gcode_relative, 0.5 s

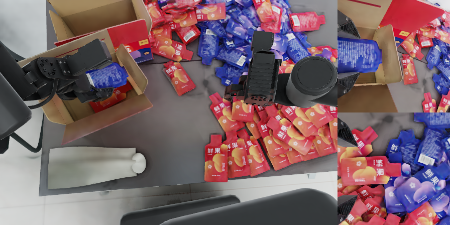R 394 -216 82, 13 -15 -98, -33 -94 10, 84. L 462 175 194, 36 -36 -86, -92 -30 -26, 62. Camera 150 49 833, 30 -4 -95, -13 -99 0

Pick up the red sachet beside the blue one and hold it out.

T1 G91 G1 X8.0 Y-3.3 Z-18.8 A-2.0 B0.5 C1.7 S84.7
T2 G91 G1 X14.5 Y27.7 Z-87.9 A-2.2 B7.9 C-0.4 S50.8
